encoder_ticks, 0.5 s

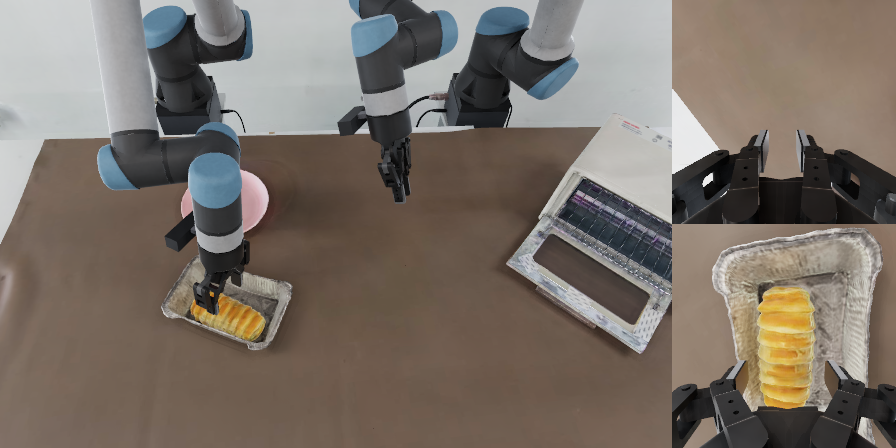R joints -172 -60 97 -138 -98 124, 649 -223 84, 20 -10 -97, -86 45 -22, 68. L joints -238 -82 111 -124 -59 54, 499 113 203, 47 22 -86, -84 40 -36, 26. Camera 1055 -31 905, -57 2 -82, 3 100 1
89,1371,3156,473,938,3464,68,-655,1120,3312,634,1375,2667,26

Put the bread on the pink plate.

86,1422,3157,421,939,3461,68,-655,1121,3312,634,1375,2667,26
